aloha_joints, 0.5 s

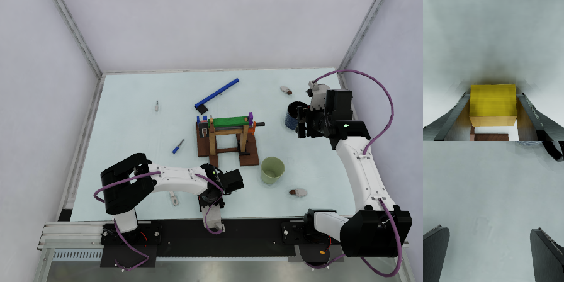R joints -1 67 60 -40 -8 -8, 308 -294 190, 69 13 -71, 17 -98 -1, 58. L joints -70 102 57 -45 -10 100, 160 44 13, 16 4 -99, -16 99 2, 30. Camera -185 7 961, 50 2 -87, 0 -100 -3
[-1.223, 1.785, 1.001, -0.778, -0.174, 1.753, 0.35, -0.021, 1.172, 1.046, -0.690, -0.142, -0.137, 0.68]

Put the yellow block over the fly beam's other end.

[-1.225, 1.791, 1.008, -0.759, -0.173, 1.743, 0.00, -0.021, 1.172, 1.046, -0.690, -0.142, -0.137, 0.69]
